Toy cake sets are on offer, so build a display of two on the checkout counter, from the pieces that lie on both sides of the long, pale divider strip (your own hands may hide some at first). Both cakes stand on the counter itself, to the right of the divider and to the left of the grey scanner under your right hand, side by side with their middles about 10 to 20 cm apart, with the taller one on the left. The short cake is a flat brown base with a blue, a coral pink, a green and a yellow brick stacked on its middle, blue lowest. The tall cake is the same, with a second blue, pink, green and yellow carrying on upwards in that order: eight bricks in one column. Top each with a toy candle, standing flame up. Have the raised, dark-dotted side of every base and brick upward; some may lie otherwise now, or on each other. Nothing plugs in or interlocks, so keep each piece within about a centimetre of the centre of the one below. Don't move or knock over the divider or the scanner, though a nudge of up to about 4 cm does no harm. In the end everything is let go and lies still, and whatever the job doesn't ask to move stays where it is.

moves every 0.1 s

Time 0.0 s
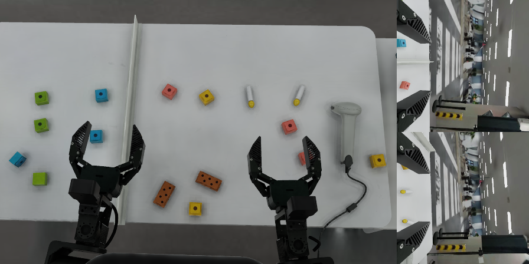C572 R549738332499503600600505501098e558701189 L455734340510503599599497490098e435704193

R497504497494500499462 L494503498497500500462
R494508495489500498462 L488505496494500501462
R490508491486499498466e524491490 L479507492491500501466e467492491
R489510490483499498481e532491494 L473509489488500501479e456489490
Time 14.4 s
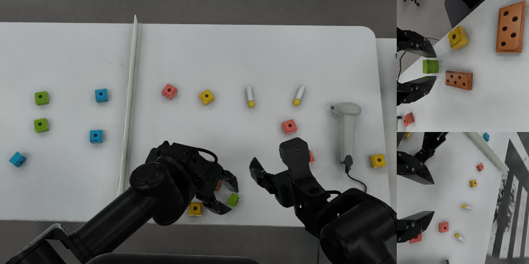C572 R545763321478574563595500532061e596693209 L523786298546587480540500592046e437706250

L501499499500500499508
hold
hold
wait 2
L498496501
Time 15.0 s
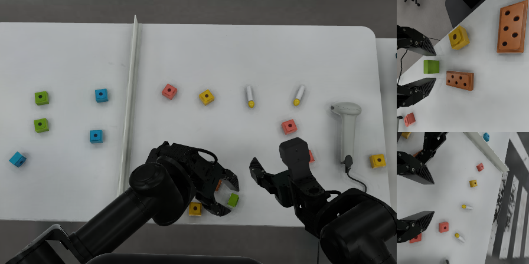C572 R545763321478574563595500532061e596693209 L523785298546586480540500592051e436706250

L496492502
L489488502500500501500
L483485502501501502500e477494508
L475486503504501507537e472492511
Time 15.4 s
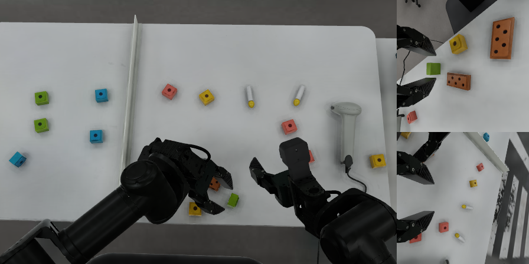C572 R545763321478574563595500532061e596693209 L517781299544588481539501592055e430705251

L470488505506503511537
L472489500505504510529
L469492501506503511512
L468495501506503511500
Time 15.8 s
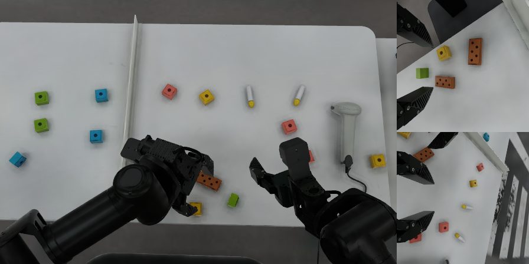C572 R545763321478574563595500532061e596693209 L504777301528595488542499591088e422703253

L469496500505503511500e479489511
L468498500505503511500e479487514
L470497501505504510500
L482499499502502507500
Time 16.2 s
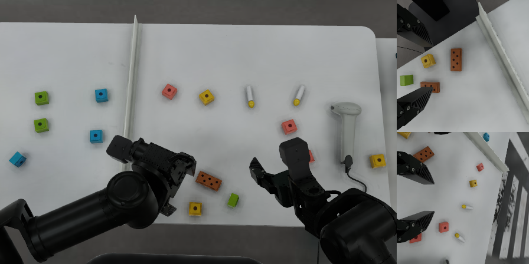C572 R545763321478574563595500532061e596693209 L491776302514599494545499589088e415699257

L485500500502501506500
L485500500502502506500e490490511
L485500499502502505500e488487513
L487499502503502504500
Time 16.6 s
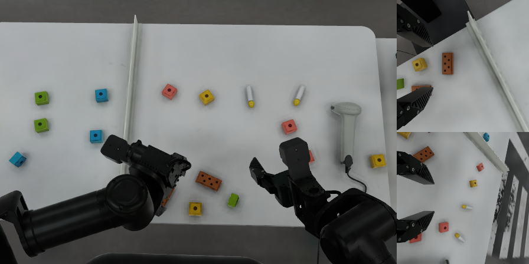C572 R545763321478574563595500532061e596693209 L485776302507600497547500588088e412696260

L491499500501501503500
L493500500501501503500
L493500500501501503500e495490512
L492500499501501503500e494488514
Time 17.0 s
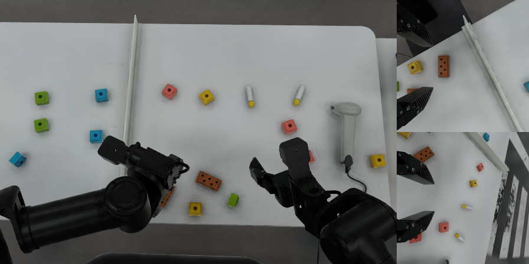C572 R545763321478574563595500532061e596693209 L482776302503600498547500588088e411694262

L491499503502502503500
L493500501501501502500
L496500500
Le499495506
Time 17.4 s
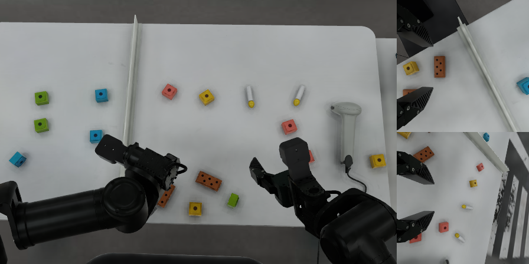C572 R545763321478574563595500532061e596693209 L480776303501600499548500588088e409692264

Le499496506
hold
hold
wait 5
R497501498500498499495 L500505500
